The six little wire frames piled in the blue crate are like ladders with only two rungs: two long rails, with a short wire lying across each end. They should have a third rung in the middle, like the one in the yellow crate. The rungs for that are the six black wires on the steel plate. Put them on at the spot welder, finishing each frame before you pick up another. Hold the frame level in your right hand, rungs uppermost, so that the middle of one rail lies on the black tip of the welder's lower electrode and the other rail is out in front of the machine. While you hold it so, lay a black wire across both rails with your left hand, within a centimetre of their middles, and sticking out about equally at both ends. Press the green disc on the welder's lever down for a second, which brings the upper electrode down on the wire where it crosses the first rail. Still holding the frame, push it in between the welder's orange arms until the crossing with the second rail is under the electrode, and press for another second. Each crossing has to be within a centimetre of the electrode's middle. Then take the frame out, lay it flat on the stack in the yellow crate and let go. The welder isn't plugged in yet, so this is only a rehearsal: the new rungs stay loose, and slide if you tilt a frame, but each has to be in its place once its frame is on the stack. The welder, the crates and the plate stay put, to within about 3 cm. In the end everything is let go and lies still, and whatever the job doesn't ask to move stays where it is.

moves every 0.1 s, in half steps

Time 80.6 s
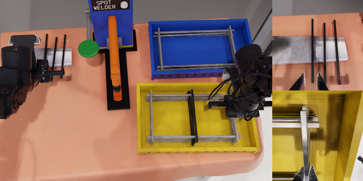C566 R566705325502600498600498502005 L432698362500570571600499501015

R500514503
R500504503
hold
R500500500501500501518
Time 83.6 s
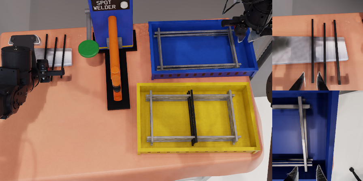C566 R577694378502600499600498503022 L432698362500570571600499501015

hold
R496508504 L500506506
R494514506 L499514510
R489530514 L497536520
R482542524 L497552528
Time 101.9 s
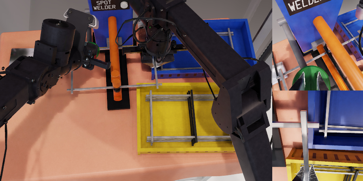C566 R514691357501600498600499509005 L472673362531567568591499459016

L496518493494500503500
L496512493
L497512494
L497512494
L497488494
L497468494
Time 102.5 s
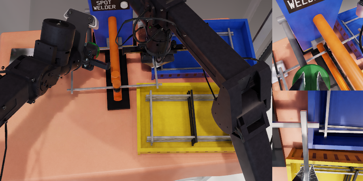C566 R514691357501600498600499509005 L471674361530569566591499459016

L499464496
L500462503
R500494486 L487462507507496496500
R503488472 L472462506510494496500
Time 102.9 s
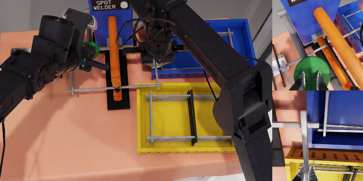C566 R514691356502600499600498509005 L469673359529573562591498459016

R503490438 L439468504510486496500
R500494409 L412474503511478497500
R497498395 L405498507511474497500
R497498395 L417514516514472497500
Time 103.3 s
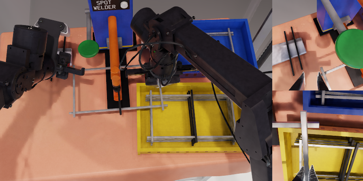C566 R516689341503600499599497510005 L454677355521576562595499470016

R503500395 L441524528521472496500
R504502394 L453532535524472496500
R525504412 L462538541525474494500
R544506431 L463542545523474494500
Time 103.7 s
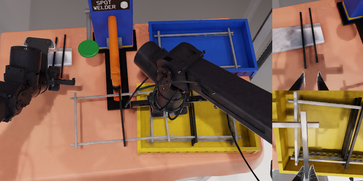C566 R520688320502600500599498510005 L442696354508577563599500487016

R578508467 L475520545524480496500
R598510493 L483498542524484496500
R610510505 L493472541525492494500
R610510505497494500496 L500460540523496494500
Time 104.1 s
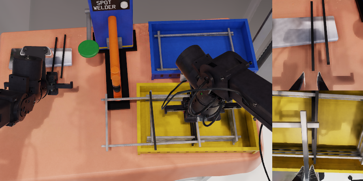C566 R538689318502600500600498506005 L438703355503576565600500495016

R605516511497496500496 L503456537521498496500
R600522515 L506456534521498496500
R588534525497500503496 L507456535521498496500
R575540532497502503496 L504456535521498496500
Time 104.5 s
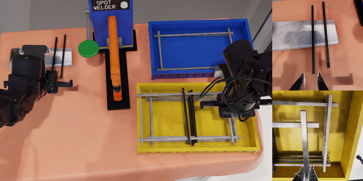C566 R561693322504600500600496503005 L438702356503574567600500496016

R548538528496502504496 L503464528517498497500
R528530517497502506496 L503474517510498499500
R509518506497500506496 L501486510
R497510500497498506496 L501494504
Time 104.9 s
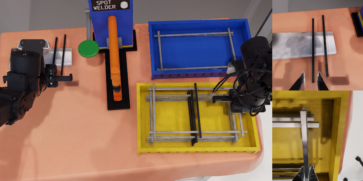C566 R568697326504600501600496501005 L438698359503570571600499497016

R491508494496498504496
R490508493496498504496
R491508494496498504496
R491508494496500504496
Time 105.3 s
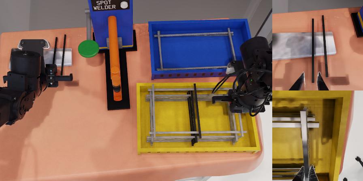C566 R567697326503600501600497502005 L438698359503570571600499497016

R493506496
R494504497
R497502497
hold
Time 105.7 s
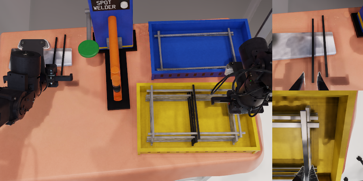C566 R566698326502600499600498502005 L438698359503570571600499497016

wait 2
R500510500
R500518500
R499524501
R500526503
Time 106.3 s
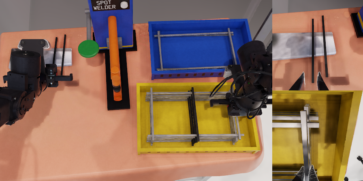C566 R566701325502600498600498502005 L438698359503570571600499497016

R500520503
R500514503
R500506506
R500502503
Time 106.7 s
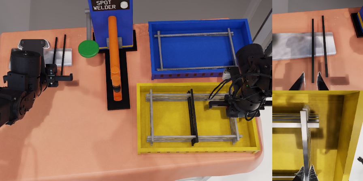C566 R566704325502600499600498502005 L438698359503570571600499497016

R501498501500500500518
R501498501500500500518
R501498501500500500513
hold
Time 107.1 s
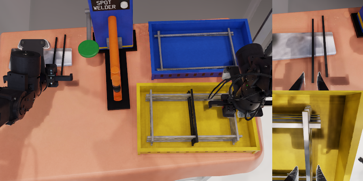C566 R566703326501600499600499502022 L438698359503570571600499497016

hold
hold
R503484500
R500470500
R501450510
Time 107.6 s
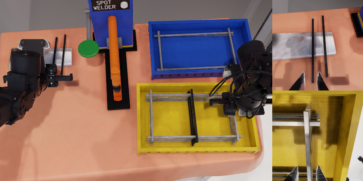C566 R566701326501600498600499502022 L438698359503570571600499497016

R504438518
R511458551
R519484578
R524504606
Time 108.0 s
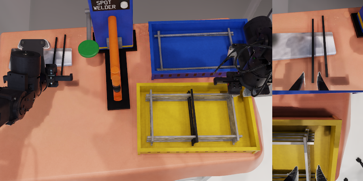C566 R569693339501600499600499501022 L438698359503570571600499497016

R529506619500496500500
R529508624
R529508622
R526508613499496499500
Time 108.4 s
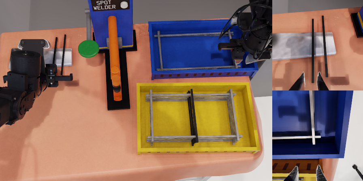C566 R574695365501600500600499502022 L438698359503570571600499497016

R524506603
R517504571
R511502540
R504498513
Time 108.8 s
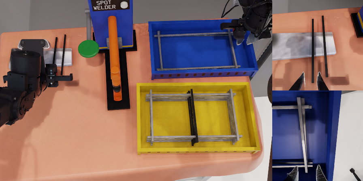C566 R577697378502600499600498503022 L438698359503570571600499497016

hold
hold
hold
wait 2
R497506503 L500506506
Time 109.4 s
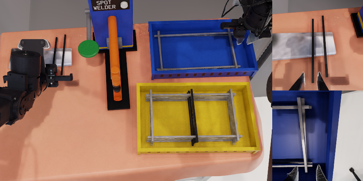C566 R577697378502600499600499504022 L438698359503570571600499497016

R494512506 L500514511
R489530514501498499500 L499534524
R482544521501496499500 L497552534
R482550518 L499558533
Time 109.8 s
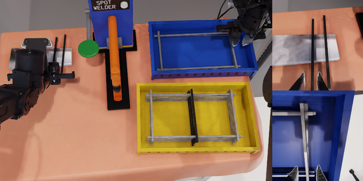C566 R575703380502600498600499506022 L438704364502570571600499498016

R489548514 L503554525
R496536510 L503544514
R500530506 L501536504
R500520503 L500524500
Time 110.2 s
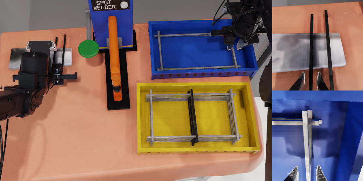C566 R574709381502600499600499507022 L438712367503569572600499498016

R500514503 L500522497
R501508501 L501516496
R501506501 L501510496
R500502500500500500478 L501506496500504500485
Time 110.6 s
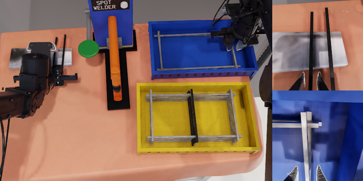C566 R574710381502600499600499507015 L438713367503569572600499498010

R500500500500500500478 L500506494497502500485
R500500500500500500491 L500506494
L500508494
L500508494
L500508494
L500506494
L500506494
L500506494
L500506494
L499506496
L499504496
L499504496
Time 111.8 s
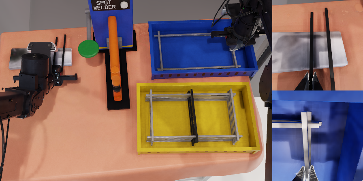C566 R574710381502600499600498507005 L438713367503569572600499497005

L500506497
L500504497
L500504497
L500504497
L500504497
L500504497
L500504497
L500504497
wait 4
R500494500 L500496500
R500490500 L500490500
R500462500 L500476500
R499436499 L500460500
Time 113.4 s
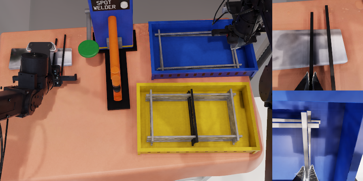C566 R574706382502600499600498507005 L438712365503572570600499497005

R499418487 L503438497
R499418476 L506418497510500499497
R493438439 L513408484514498497497
R488456410 L518412467514496497497
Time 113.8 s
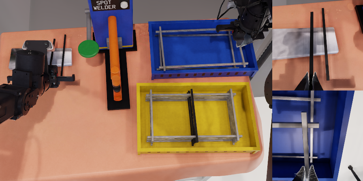C566 R574695373502600496600498506005 L439702359503573568600499496005

R486472393 L521418448511494497497
R481480388508498500496 L521416439511492497497
R481482383507498501496 L522414435511490497497
R483482381507500501496 L522418435510490499497
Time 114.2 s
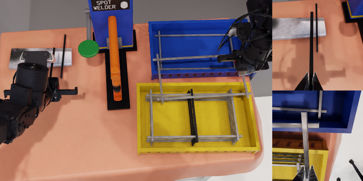C566 R571691348502600496600498508005 L444690344501573568600500498005

R478484380507500501496 L531426432510490499497
R474484378506500500496 L538434431511490497497
R449486393 L551448432510490496497
R426490407 L556458435510490496497
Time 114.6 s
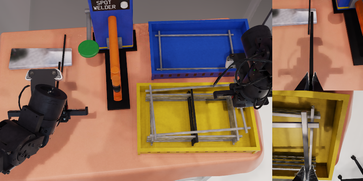C566 R564688324503600498600497509005 L452683327499574568600501500005

R392494441503502503496 L568474440510490496497
R375494469 L575482447511490494497
R366496493503506503496 L579492460511490491497
R364498506501508501496 L582498469513490490497
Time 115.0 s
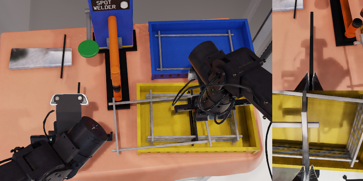C566 R543687318503600499599498511005 L464684315497574567600503500005

R373500509500506503496 L572498479513492490497
R381500509501506501496 L562494489513492490497
R415498506 L545486500513492490497
R441498503 L540484503510494487497
